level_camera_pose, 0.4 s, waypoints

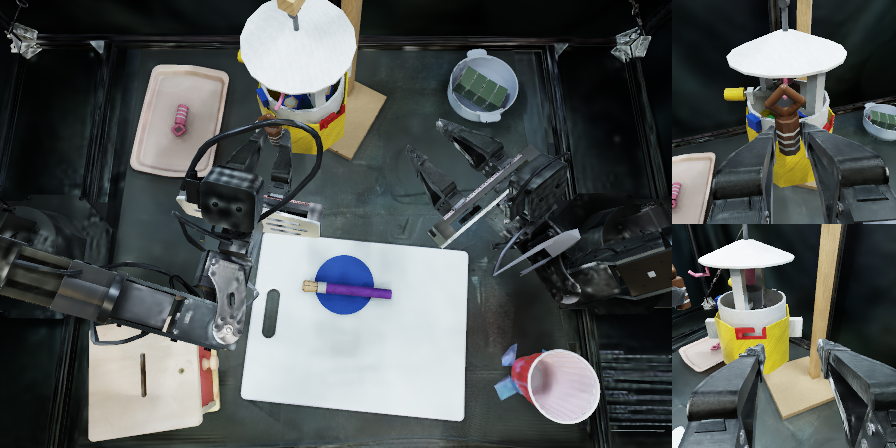R 116 452 213, -64 1 77, 77 -2 64, 40. L -66 442 212, 20 10 97, 98 -1 -20, 17. Camera 721, 1 97 24, 100 -1 0
R529613303436501577577498564040 L483611303520510597598499480017

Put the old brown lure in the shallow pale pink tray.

L484611303520510597598499480000
